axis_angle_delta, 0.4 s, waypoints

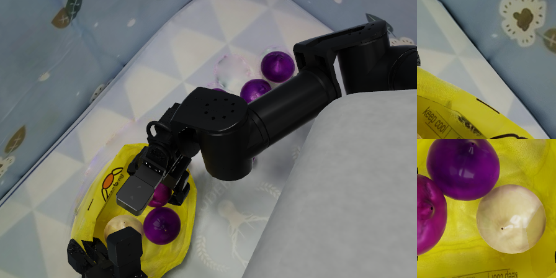R 338 47 53, 2 34 -94, 97 21 10, 72. L 373 226 76, 82 11 -56, -27 -79 -55, 6. Camera 170 56 871, 19 -20 -96, -73 -69 0

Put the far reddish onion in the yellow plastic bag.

right position: -0.1 0.1 -1.4; rotation: -0.85 -0.44 0.28 1.4; gripper: 4.8
left rotation: 0.73 0.57 0.38 0.1; gripper: 0.0
